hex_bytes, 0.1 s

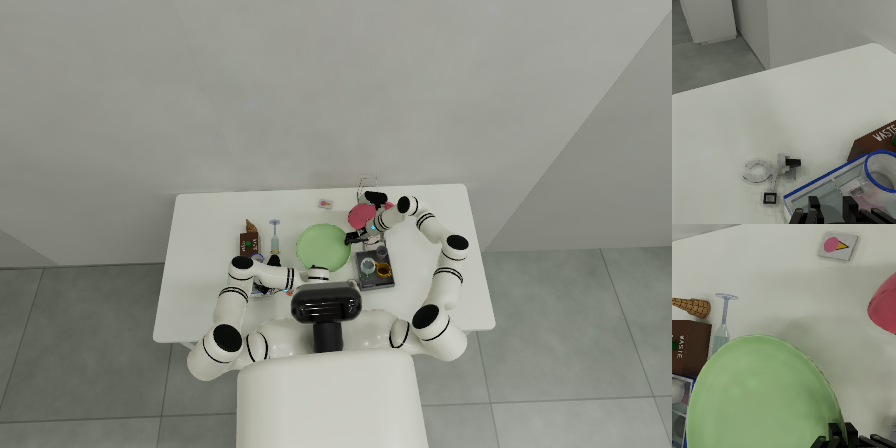R 30 1324 614, -57 82 2, 80 55 22, 5. L -273 1309 465, -65 71 26, 38 2 92, 23. Camera 1438, -1 89 46, 100 1 0

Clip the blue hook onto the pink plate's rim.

800800800800800800FFF7B78797087EE7CC801A7B
